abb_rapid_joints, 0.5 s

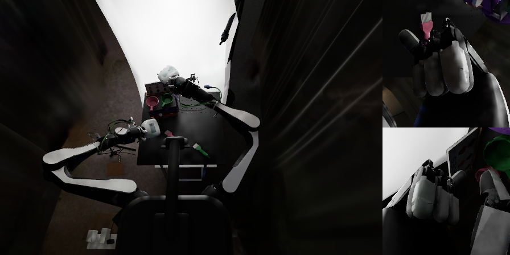R joints 7 -87 78 -35 -22 -41, 561 30 250, 1 41 -91, -82 -52 -24, 23, tips 37 96 69, 38 47 74, 23 74 6, 39 72 -7, 54 70 -19. L joints 32 -39 42 89 -14 10, 363 163 82, -23 0 -97, 45 -89 -11, 34, tips 34 -104 75, 36 -44 77, 19 -74 13, 34 -73 -1, 48 -73 -14. Camera -162 -47 1163, 46 -2 -89, -7 -100 -1
T_ROB_R: MoveAbsJ [7.2,-86.7,77.9,-35.4,-21.8,-41.1], vmax, fine, tool0;
T_ROB_R: g_MoveTo 23.4;
T_ROB_R: Set_thumb [36.6,95.8,69.4];
T_ROB_R: Set_index [37.5,47.1,74.2];
T_ROB_R: Set_middle [23.0,74.3,5.8];
T_ROB_R: Set_ring [38.8,72.4,-6.8];
T_ROB_R: Set_little [54.2,70.5,-19.3];
T_ROB_L: MoveAbsJ [32.1,-39.1,42.2,88.8,-14.0,9.9], vmax, fine, tool0;
T_ROB_L: g_MoveTo 33.9;
T_ROB_L: Set_thumb [34.3,-104.2,75.4];
T_ROB_L: Set_index [35.6,-43.8,77.3];
T_ROB_L: Set_middle [19.3,-73.7,13.5];
T_ROB_L: Set_ring [34.1,-73.3,-0.6];
T_ROB_L: Set_little [48.5,-72.9,-14.3];

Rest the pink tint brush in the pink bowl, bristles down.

T_ROB_R: MoveAbsJ [-9.3,-47.8,45.0,-62.7,12.7,-37.5], vmax, fine, tool0;
T_ROB_R: g_MoveTo 32.2;
T_ROB_R: Set_thumb [36.6,96.5,69.6];
T_ROB_R: Set_index [37.5,46.4,74.4];
T_ROB_L: MoveAbsJ [30.9,-66.9,38.5,97.6,32.8,-3.4], vmax, fine, tool0;
T_ROB_L: g_MoveTo 32.6;
T_ROB_L: Set_thumb [34.2,-104.1,75.4];
T_ROB_L: Set_index [35.6,-44.4,77.1];
T_ROB_L: Set_little [48.4,-72.9,-14.4];
